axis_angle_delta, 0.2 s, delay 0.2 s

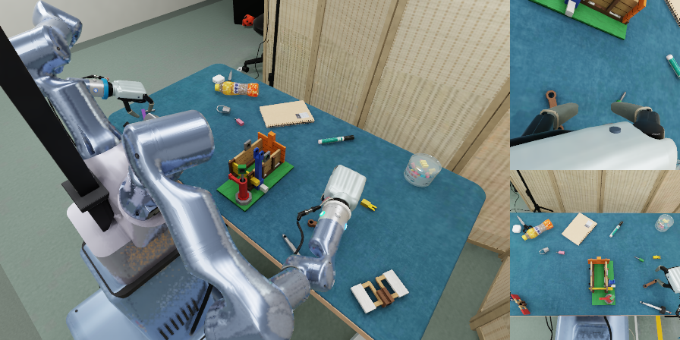R 376 -321 164, 29 49 -82, 89 19 42, 37, tips -6 67 134, -4 126 141, -12 86 85, -30 85 81, -49 91 78. L 247 423 107, 7 -18 -98, 96 -26 11, 35, tips -8 66 135, -6 124 142, 5 86 86, 23 87 81, 41 93 79. Camera -130 -521 780, 49 47 -73, 68 -73 0

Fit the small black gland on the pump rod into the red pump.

right position: 0.0 0.0 0.0; gripper: 3.9; thumb: 0.0 0.1 0.0; index: 0.0 0.0 0.0; middle: 0.0 0.0 0.0
left position: -1.5 4.2 -0.6; rotation: -0.37 0.25 0.89 12.2; gripper: 4.0; thumb: 0.0 0.0 0.0; index: 0.0 0.0 0.0; ring: 0.0 0.0 0.0
